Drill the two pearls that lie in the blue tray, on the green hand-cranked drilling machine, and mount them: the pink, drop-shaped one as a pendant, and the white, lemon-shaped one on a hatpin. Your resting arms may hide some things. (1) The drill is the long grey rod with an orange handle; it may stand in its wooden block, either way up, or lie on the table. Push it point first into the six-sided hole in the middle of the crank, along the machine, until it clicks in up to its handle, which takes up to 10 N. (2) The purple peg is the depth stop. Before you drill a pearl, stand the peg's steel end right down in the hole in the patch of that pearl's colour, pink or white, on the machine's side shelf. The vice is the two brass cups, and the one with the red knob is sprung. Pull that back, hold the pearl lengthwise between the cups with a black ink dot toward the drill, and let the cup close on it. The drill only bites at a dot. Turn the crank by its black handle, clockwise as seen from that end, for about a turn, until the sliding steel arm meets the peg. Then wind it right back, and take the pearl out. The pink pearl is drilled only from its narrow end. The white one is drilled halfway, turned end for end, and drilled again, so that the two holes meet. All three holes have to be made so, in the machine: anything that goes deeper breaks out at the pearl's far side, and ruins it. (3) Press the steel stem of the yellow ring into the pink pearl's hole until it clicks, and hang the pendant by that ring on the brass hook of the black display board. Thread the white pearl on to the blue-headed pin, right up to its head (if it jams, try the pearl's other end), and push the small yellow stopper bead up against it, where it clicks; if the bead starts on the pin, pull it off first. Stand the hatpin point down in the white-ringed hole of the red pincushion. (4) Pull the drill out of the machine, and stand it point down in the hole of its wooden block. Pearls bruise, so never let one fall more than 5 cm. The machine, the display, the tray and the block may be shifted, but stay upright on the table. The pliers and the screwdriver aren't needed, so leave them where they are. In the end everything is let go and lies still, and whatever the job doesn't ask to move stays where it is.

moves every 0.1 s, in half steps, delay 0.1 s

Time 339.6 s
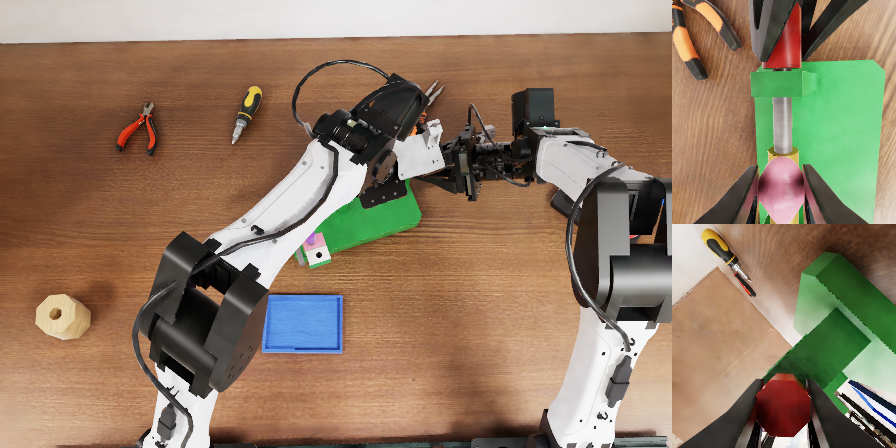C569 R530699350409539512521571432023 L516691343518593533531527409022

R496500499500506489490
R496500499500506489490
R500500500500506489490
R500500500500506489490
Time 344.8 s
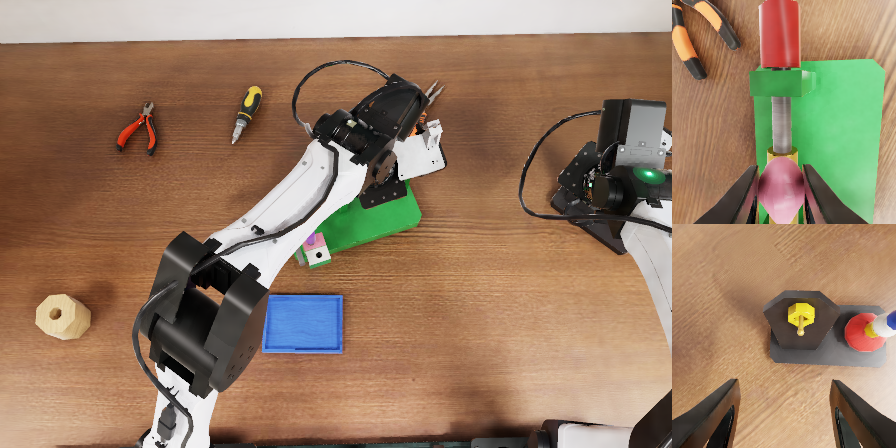C569 R594678335532582546576506436049 L516691343518593533531526409022

R523514503496504493500
R523514503496504493500
R521514501496504493500
R517516500494502494500
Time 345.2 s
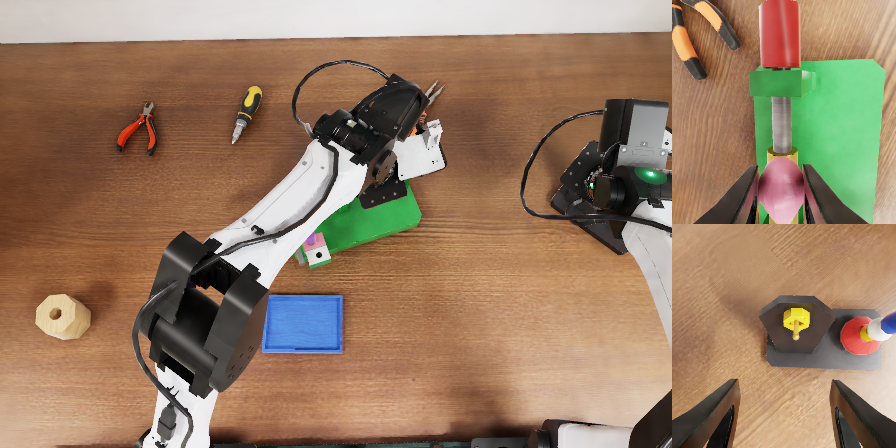C569 R595678335534582546576505435049 L516691343518593533531526409022

R510516501494502497500
R506512500
R501504501
hold
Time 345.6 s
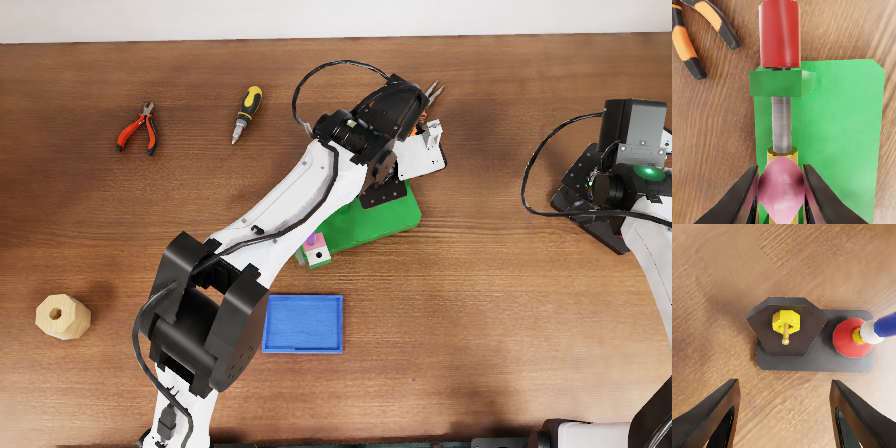C569 R597680335536582544575502434049 L516691343518593533531526409022

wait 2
R510514513501502499500
R518530524501502496500
R523540528497504494500
R520544520494502494500
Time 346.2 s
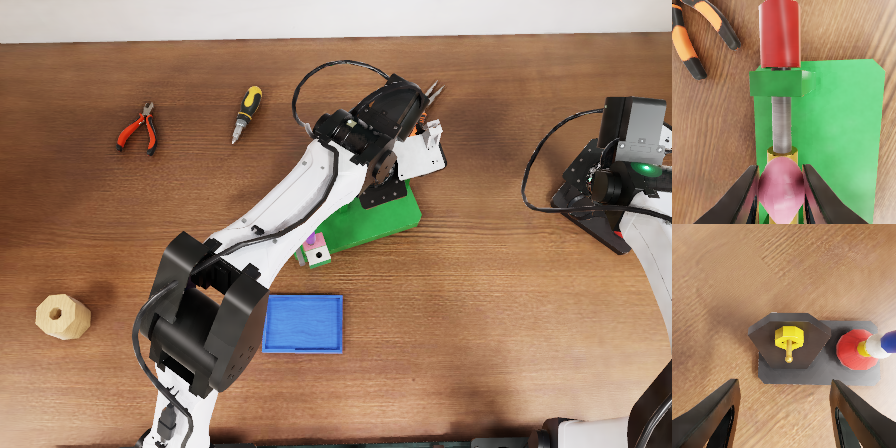C569 R599682339538581545574502433049 L516691343518593533531526409022

R517534517497502494500
R513514510
R510514504
R508516506
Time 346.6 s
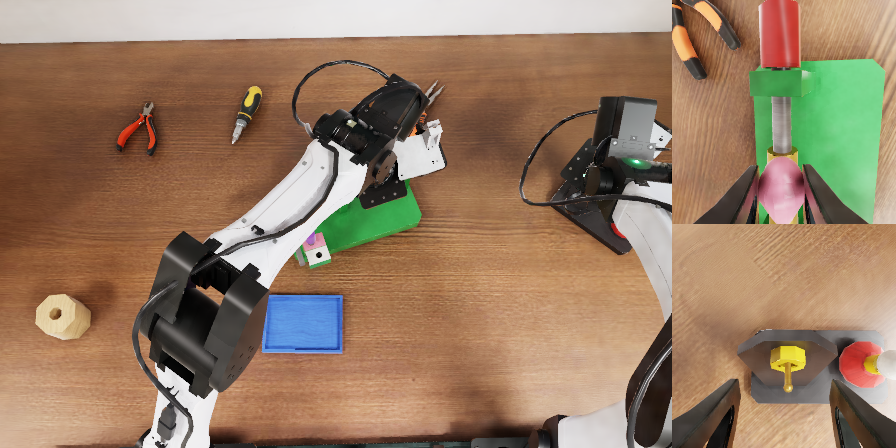C569 R601687342540581544574500432049 L516691343518593533531526409022

R508520506
R506518503
R504516501
R504516504
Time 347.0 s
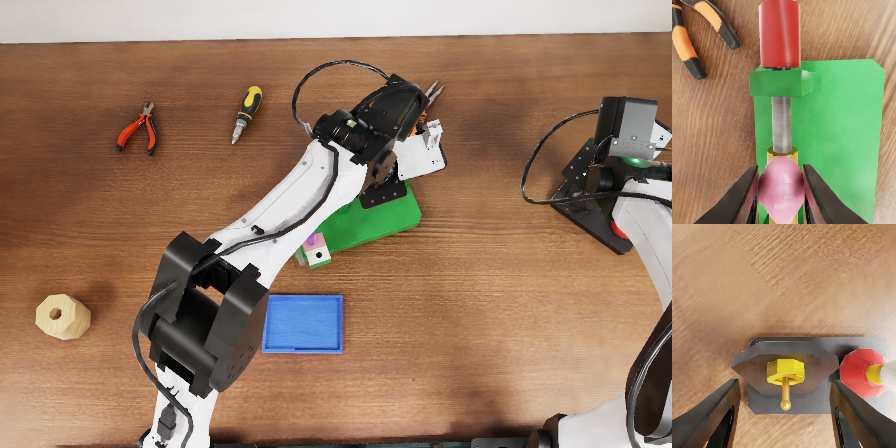C569 R603689343541580543573499432049 L516691343518593533531526409022

R503516503
R501516501
R500514500
R500510500
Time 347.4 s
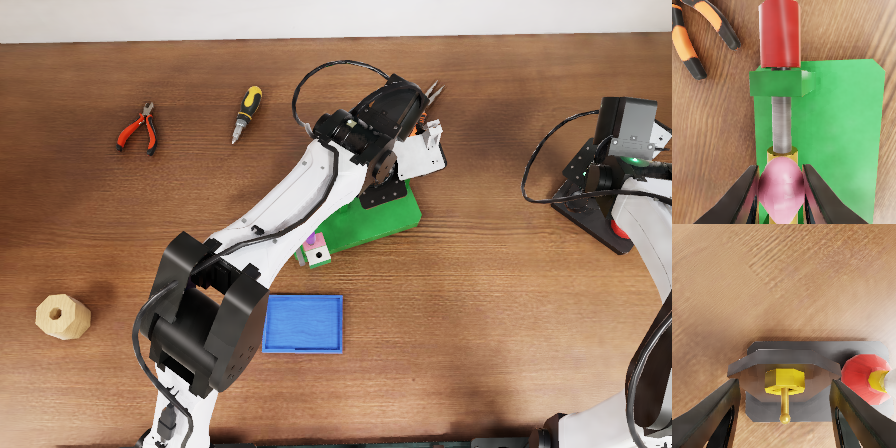C569 R604691344541580543573499432049 L516691343518593533531526409022

R499510499
R497508497
R496508499
R497508497
R496508499
R496506499
R497504500
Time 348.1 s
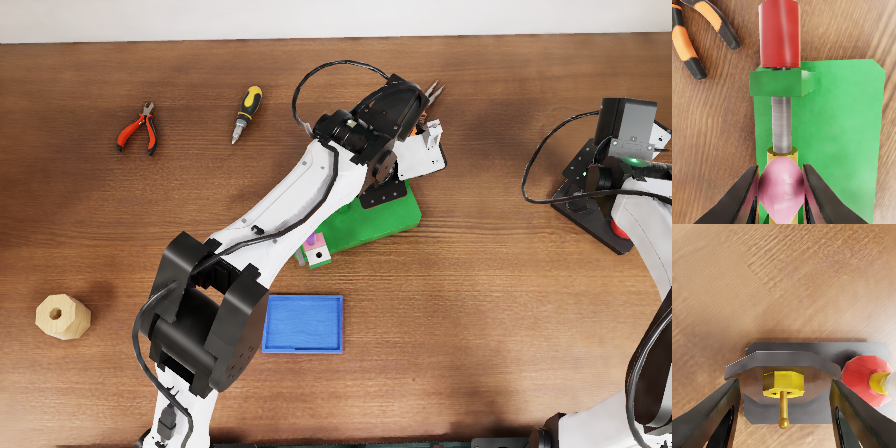C569 R604691344541580543573499432049 L516691343518593533531526409022

R497504500
R497502500
hold
hold
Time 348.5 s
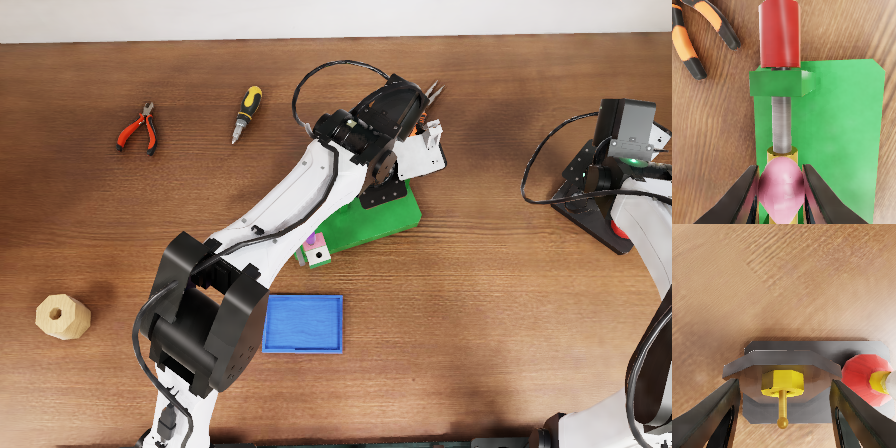C569 R604692344541580543573499432049 L516691343518593533531526409022

hold
R499504501
R499508501
R497508500500500500460
R499506499499500501460
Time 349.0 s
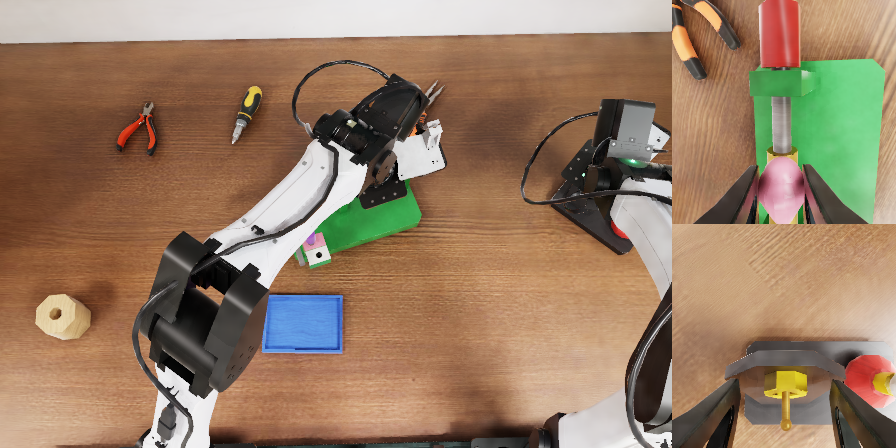C569 R604692344541581543574499432039 L516691343518593533531526409022

R499502501500500500481
R499500501500500500489
R499500501500500500489
R499500501500500500489
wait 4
R501496501
R503490503
R496488499
R490486493
R487482487
R483480480
R485480482
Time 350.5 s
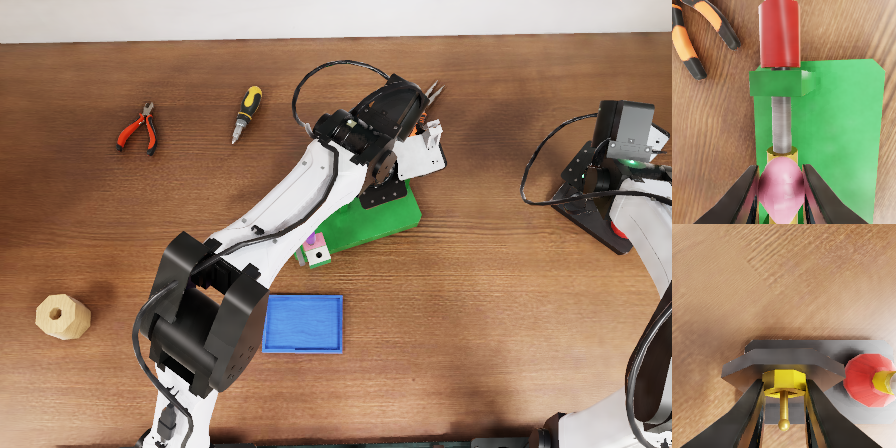C569 R604693344541581543574499432021 L516691343518593533531526409022

R483478480
R483480477
R483480477
R482480476
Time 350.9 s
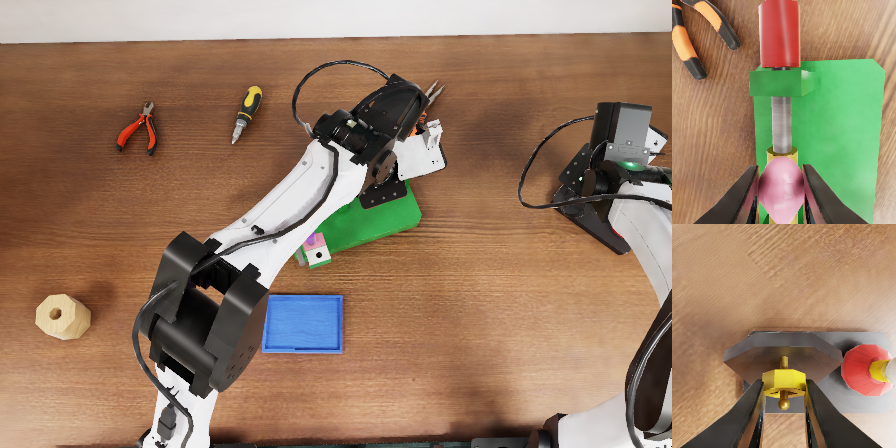C569 R602692342540581542574498433021 L516691343518593533531526409022

R482480476
R482480476
R485480482
R490482484
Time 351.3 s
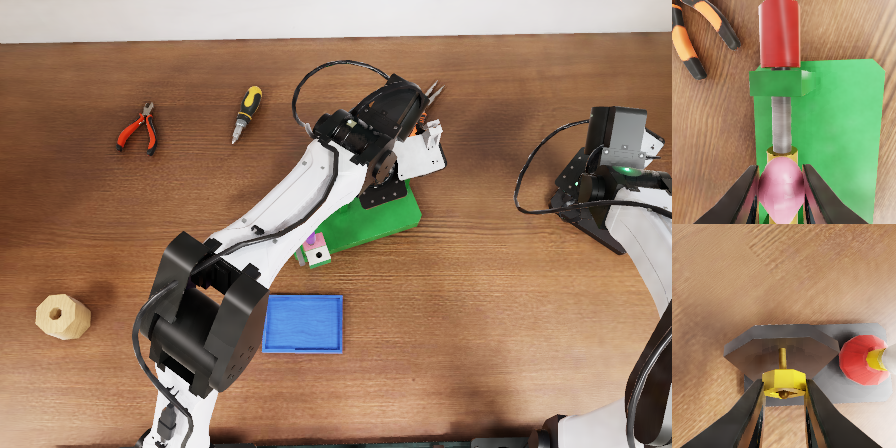C569 R600691340540581542574498433021 L516691343518593533531526409022

R493482487
R493484487
R493482487
R493484487
R497486492
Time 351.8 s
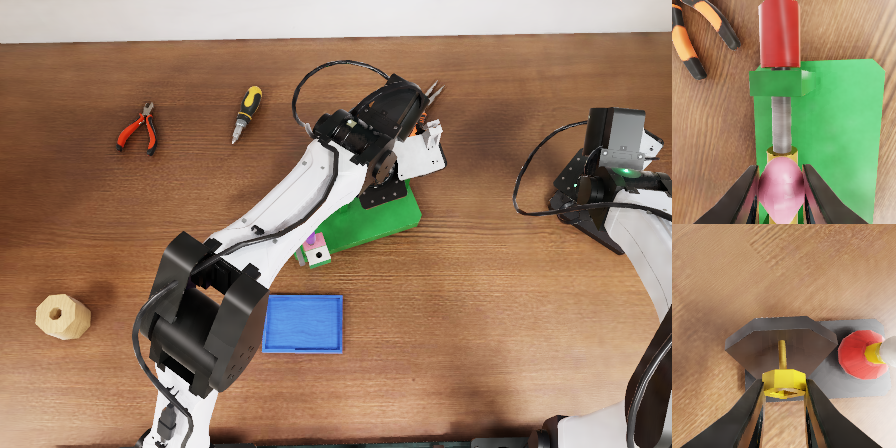C569 R599691339540581542574498433021 L516691343518593533531526409022

R501488496
R504488501
R503490503
R503494503
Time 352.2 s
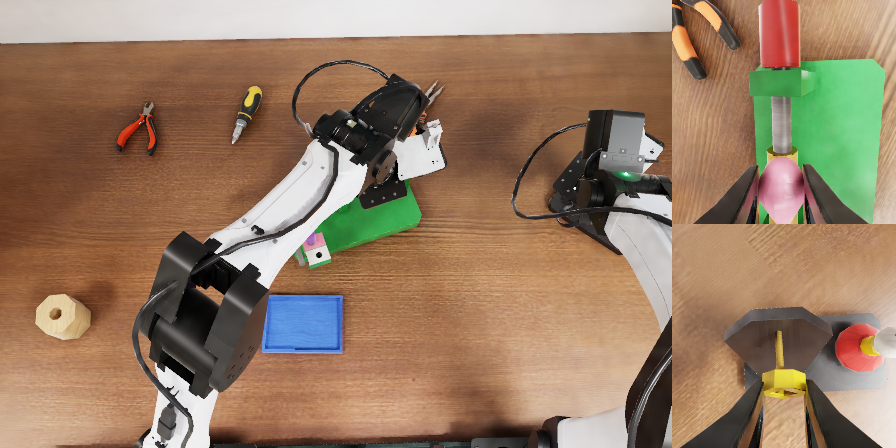C569 R599690338540581542573499432021 L516691343518593533531526409022

R500496503
R500496503
R500496503
R500496503
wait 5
R482490482501490496490 L497484494490494493490
R463482460501480490490 L494466489482486484490
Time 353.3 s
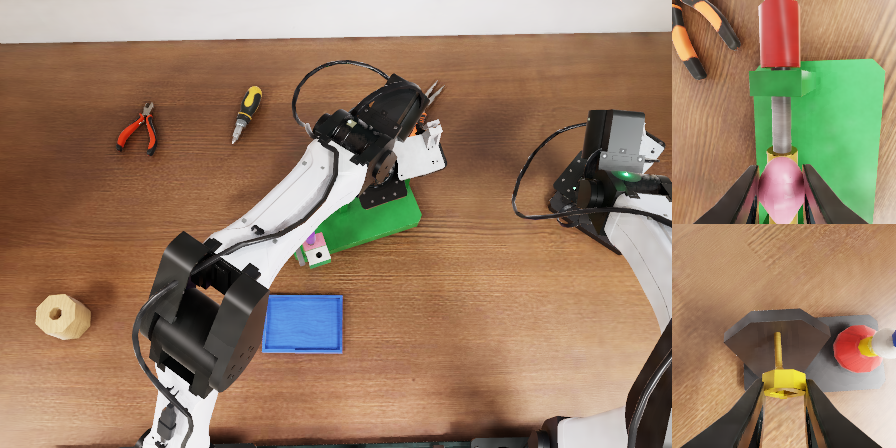C569 R599689338541581543573499432021 L516691342518593532531526409022

R454482447501466484490 L497452492477480474490
R458488449500458480490 L499444501478472466490
R462498448499454476490 L494446500473470465490
R462502448496452473490 L497446497472470463490
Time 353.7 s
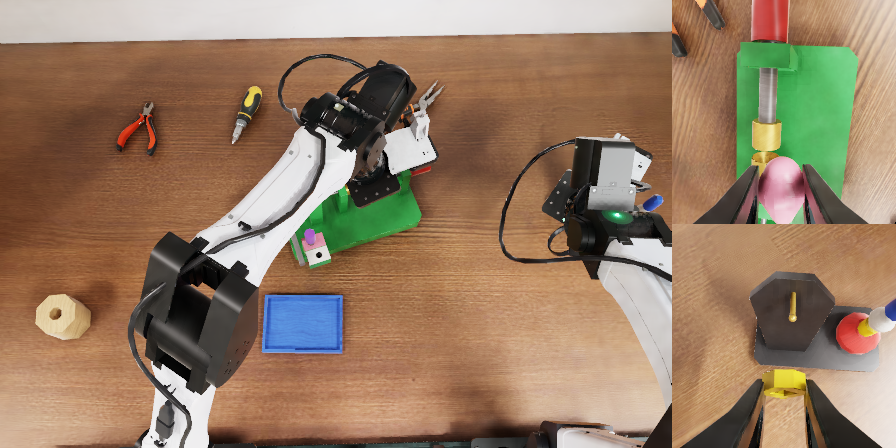C569 R591684330538576553583497444021 L513687339521595521540511409022

R459502448494452472490 L501444496472470463490
R459502450496452470490 L500448494470470462490
R456502453497452469490 L500450494469470463490
R454502456497454469490 L499452493468470462490
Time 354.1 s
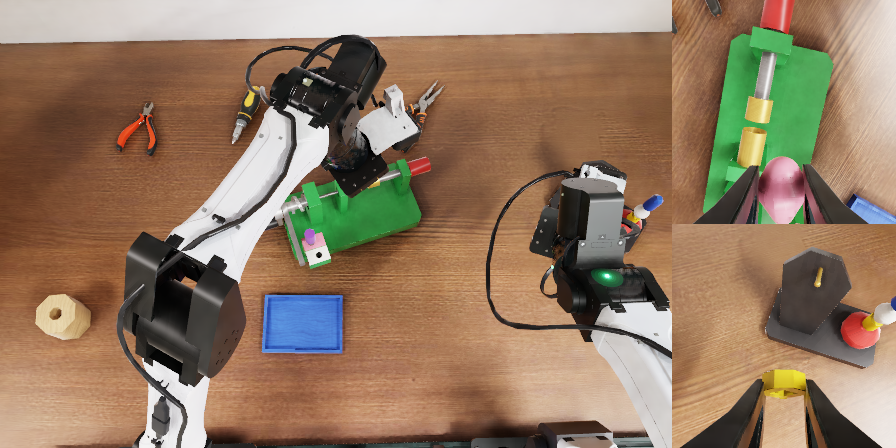C569 R584682322534569564593487465021 L510681338532594510554491416022

R449500460499454467490 L500450494469470463490
R448500464502456467490 L500450492469470463490
R445500470502458467490 L499448493469470463490
R444500474502460465490 L497446492468470462490
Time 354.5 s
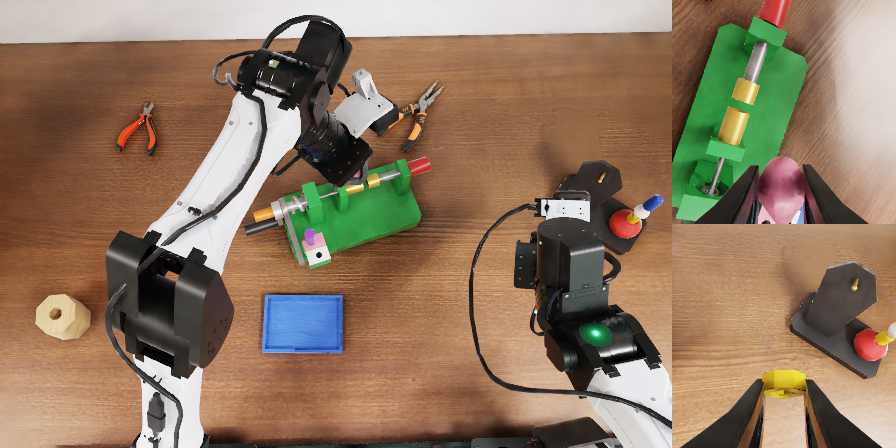C569 R573679315525562574596475488021 L507676336545590501563469429022

R442500479502460465490 L496442490469470463490
R444500480504462465490 L496440487470470462490
R445498481507464465490 L496438484470470462490
R443498483507464462490 L492436477468470462490
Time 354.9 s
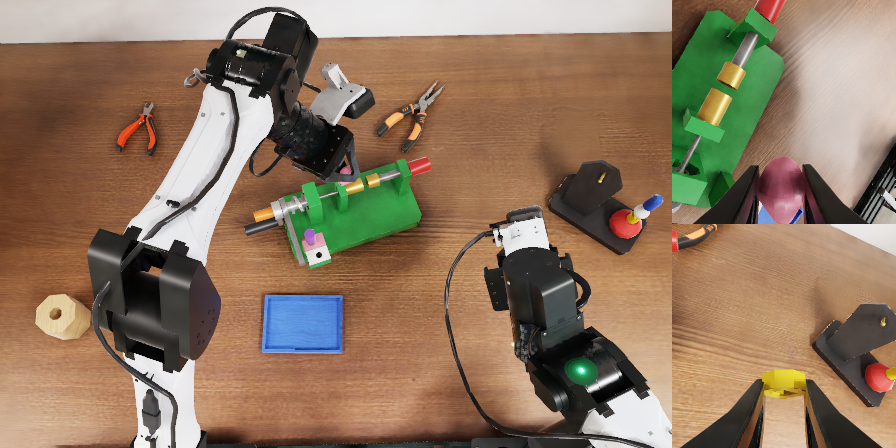C569 R561676312515555582592462508021 L504673334557582494567449446022

R443498483509466460490 L483438458472474466490
R443498483510466459490 L478436443479476467490
R444498480511468460490 L487440456489484475490
R445498481513470459490 L499446479499492482490
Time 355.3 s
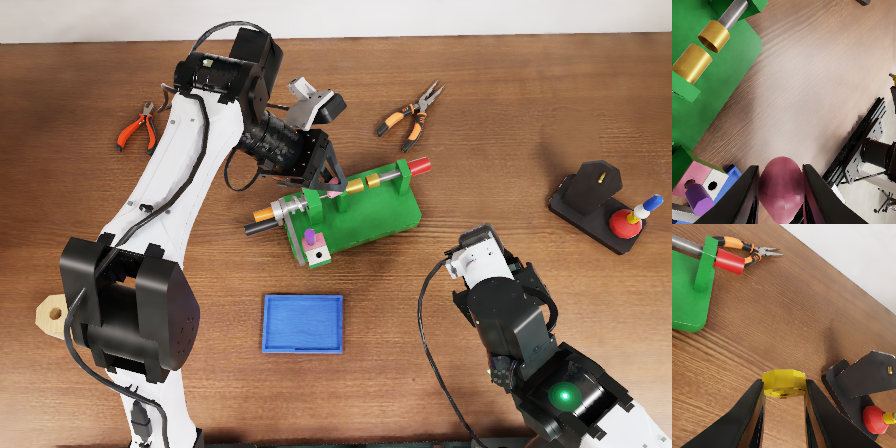C569 R549673309504546589582447523021 L500670328567573489566434465022

R442498481516470459490 L506460492503496486490
R442500484517472458490 L504468493503496489490
R441504483516472453490 L503468494503496492490
R441506483516472453490 L503464497506498492490
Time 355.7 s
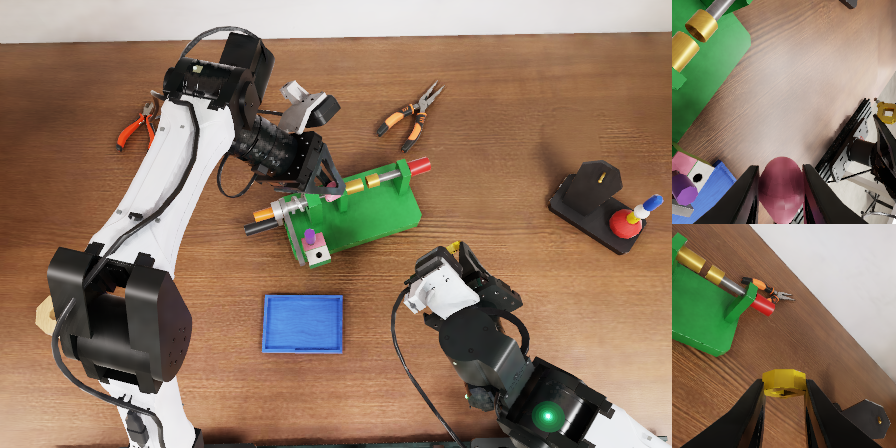C569 R536669305492535594569434530021 L500669327570570489564431468022

R439506481517472452490 L501468499506498492490
R436506481520472452490 L500478500503498494490
R434508487523474449490 L500490503
R432510491524474448490
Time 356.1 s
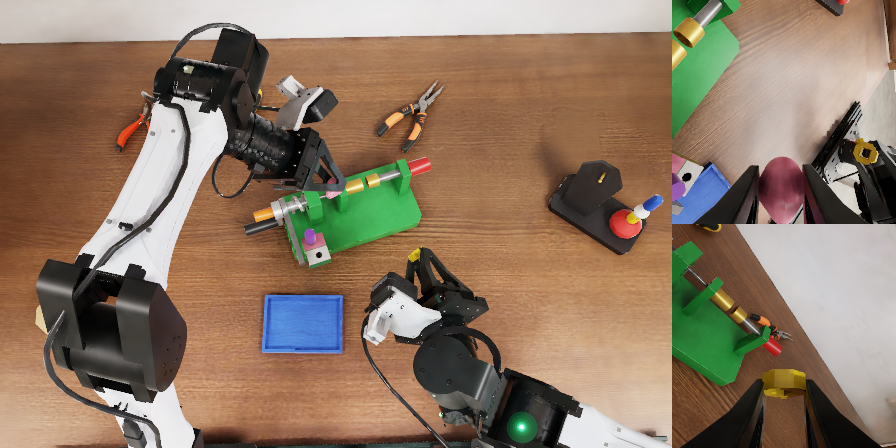C569 R523665302481524595555422530021 L500664326573568491562429467022

R431512498524474445490
R426514503526474444490
R421516511527474445490
R414514515530472445490
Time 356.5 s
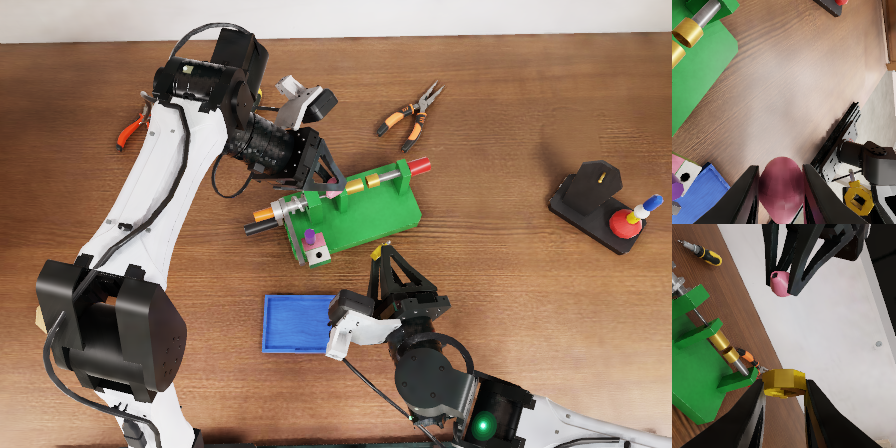C569 R511662302473511596539411522021 L500664326573568491562429467022

R435516511520476455490
R433508515520476458490
R432494520520478469490
R429494522521478470490 L500504500
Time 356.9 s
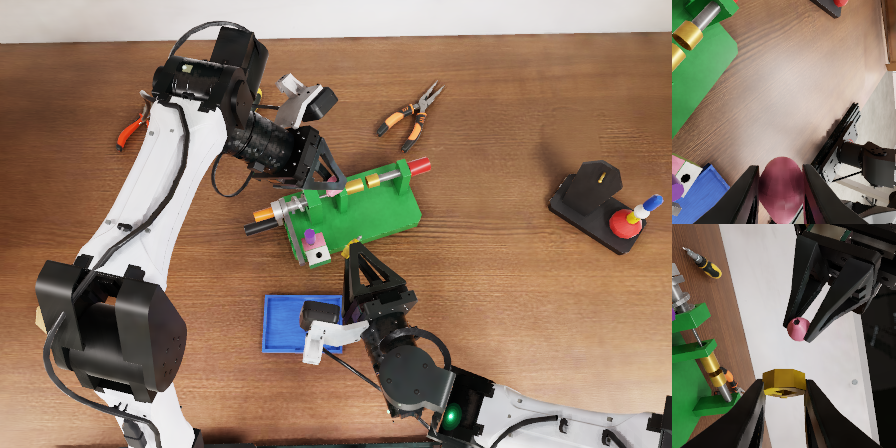C569 R502663304466505594521403513021 L500664326573568492562429467022

R446500517516482476490 L500506500
R459502521513484479490 L500506500
R467500527511486483490 L500506500
R470500530511488486490 L500506500
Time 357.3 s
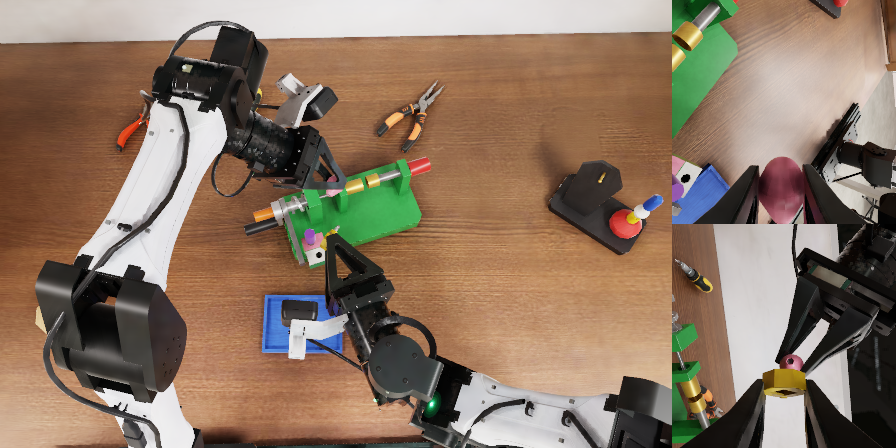C569 R496662306460501592512401507021 L500664326573568492562429467022

R470502527510488487490 L500504500
R473504524507488487490 L500504500
R474504523509488489490 L500504500
R474502523507488490490 L500504500
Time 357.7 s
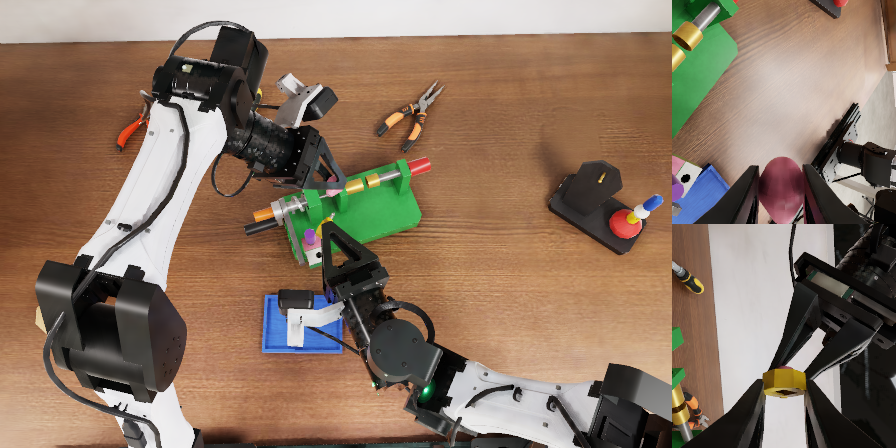C569 R495661310458499591508400503021 L500664326573568492562429467022

R474506523507488490490 L500504500
R476506515506490492490 L500504500
R477506511504492493490 L500504500
R480506508501492493490 L500504500
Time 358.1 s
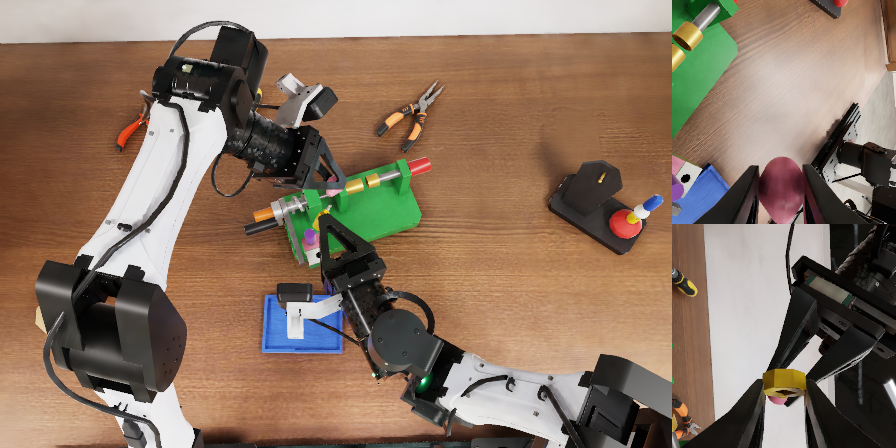C569 R494661312456497590506400500021 L500664326573568492562429467022

R483504508503494494490
R483506508501494496490
R486506508501494496490
R489504506501496496490
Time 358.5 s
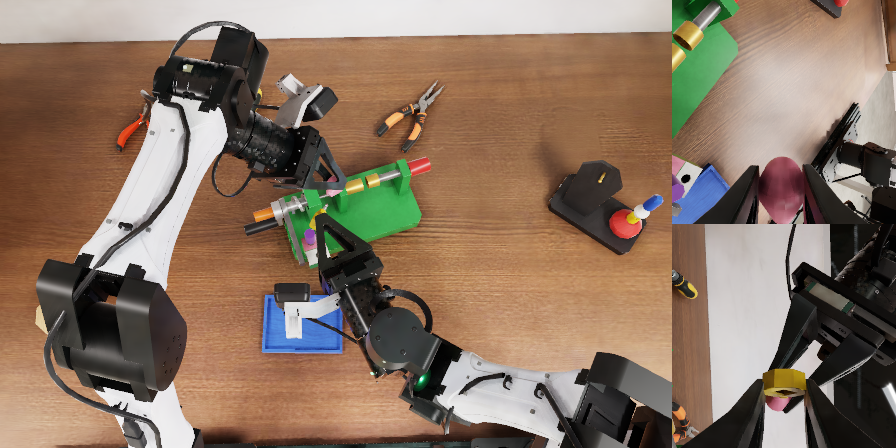C569 R493661312455497589505400500021 L500664326573568492562429467022

R492502503
R494500503
R499502501
hold
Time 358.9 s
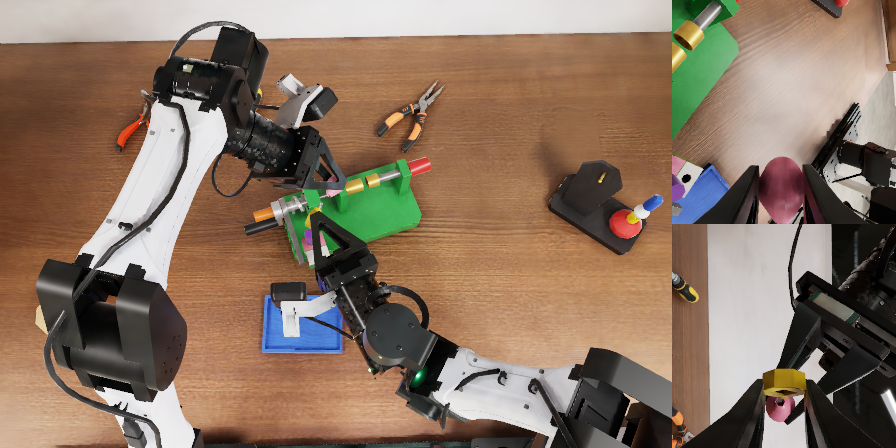C569 R491661313453498588504400499021 L500664327573568492562429467022

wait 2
L497498500
L494496500
L492496494
L489494491
L490494493
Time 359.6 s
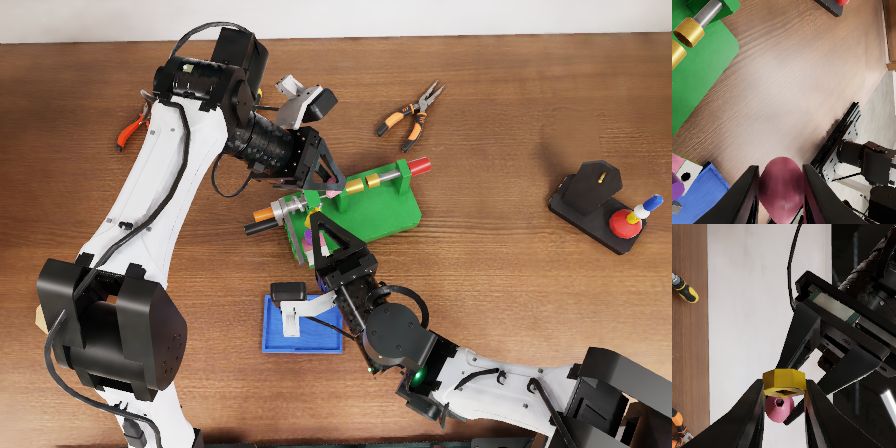C569 R491661313453498588503400499021 L500664326573568491562429468022

L492494491
L493494490
L493494490
L494494491
L494494491
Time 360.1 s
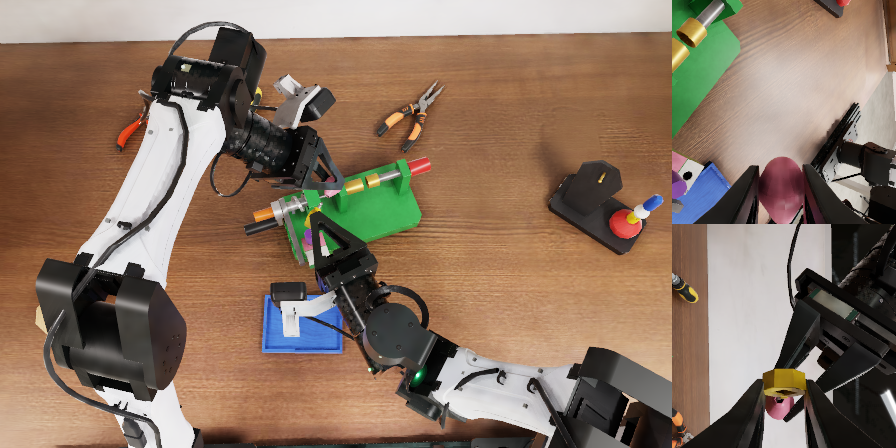C569 R491661313453498588504400499021 L500664326573568491563429468022

L494494491
L497492494
L499488496
L500488497
